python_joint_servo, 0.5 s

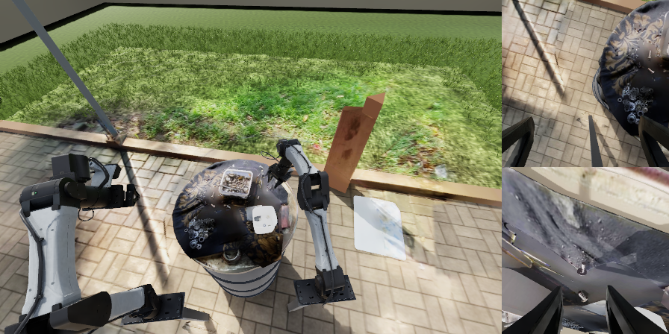R joints 6 148 136 -83 -23 54, 467 -192 47, -12 38 -92, -76 -63 -16, 41. L joints 12 77 99 -83 5 10, 281 355 320, 49 2 -87, 1 -100 -1, 98. Camera -84 -56 877, 63 -3 -78, -9 -100 -3
right.servo_j([0.113, 2.592, 2.378, -1.445, -0.396, 0.944])
right.gripper.move(0.041)
left.servo_j([0.210, 1.349, 1.724, -1.444, 0.087, 0.178])
left.gripper.move(0.098)

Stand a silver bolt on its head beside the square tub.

right.servo_j([0.123, 2.630, 2.429, -1.464, -0.411, 0.964])
right.gripper.move(0.040)
